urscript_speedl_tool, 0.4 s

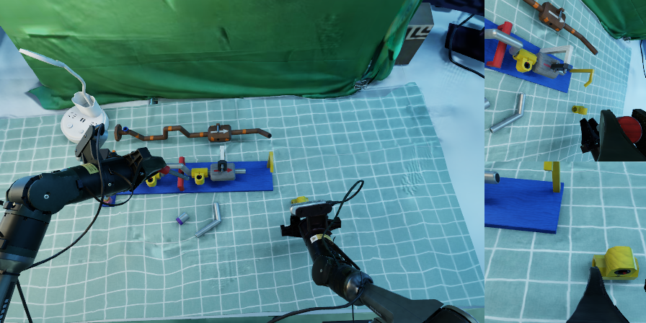R 169 836 264, -10 62 78, 99 -1 14, 39. L -163 606 280, 57 65 51, 64 -74 22, 18. Camera 902, 1 90 43, 100 -2 0

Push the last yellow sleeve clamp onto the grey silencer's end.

speedl(in_tool([-0.008, 0.012, 0.001, 0.01, -0.02, -0.01]), a=5) # right
rq_move(152) # right
speedl(in_tool([0.000, 0.000, 0.000, 0.00, 0.00, 0.00]), a=5) # left
rq_move(249) # left
